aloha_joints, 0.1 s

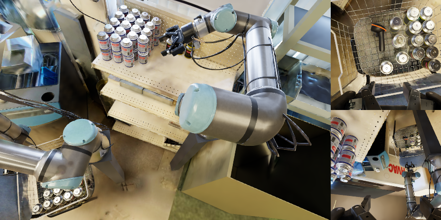R joints 64 -122 123 -62 -38 -125, 305 -70 333, 7 85 -53, -100 9 0, 88. L joints 157 -20 107 -176 -90 -23, 87 838 -336, 0 0 -100, -100 0 0, 57. Camera -298 107 876, 45 -20 -87, -22 -97 11
[2.734, -0.355, 1.859, -3.073, -1.569, -0.406, 0.65, 1.124, -2.137, 2.155, -1.074, -0.657, -2.188, 1.00]

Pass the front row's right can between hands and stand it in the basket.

done
